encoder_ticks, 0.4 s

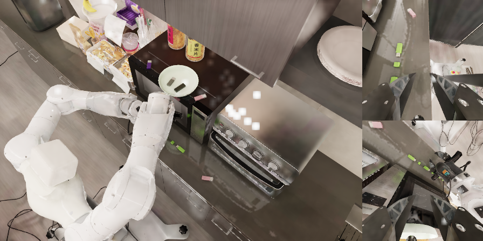R joints 59 -73 -53 -86 -37 -52 -5, 503 -36 284, 34 26 -90, -60 80 1, 33. L joints 9 -54 -3 -90 -40 45 -52, 439 -13 55, 1 -49 -87, -100 -3 0, 32. Camera 123 -486 1242, 37 35 -86, 69 -72 0
2722,1218,1445,1066,1632,1461,1990,33,2151,1437,2016,1019,1596,2556,1462,32

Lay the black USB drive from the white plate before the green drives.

2779,1076,1373,1180,1882,1428,2086,33,2150,1437,2017,1020,1595,2555,1463,33
